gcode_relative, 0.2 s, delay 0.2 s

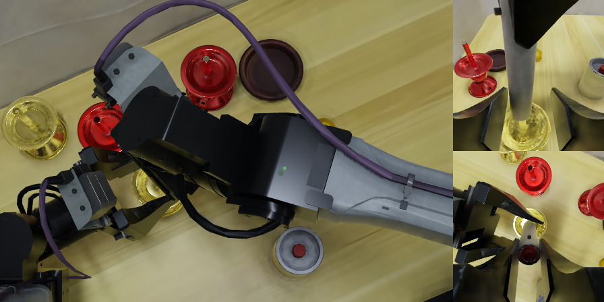R 309 25 217, 56 37 -74, 47 -88 -9, 24. L 301 27 131, 9 -99 6, -100 -9 1, 52. Camera 117 23 958, 22 -9 -97, -38 -92 0

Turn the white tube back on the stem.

T1 G91 G1 X0.1 Y-0.1 Z-1.0 A0.0 B0.3 C0.1 S12.9
T2 G91 G1 X0.0 Y0.0 Z0.0 A0.0 B0.0 C0.0 S52.2
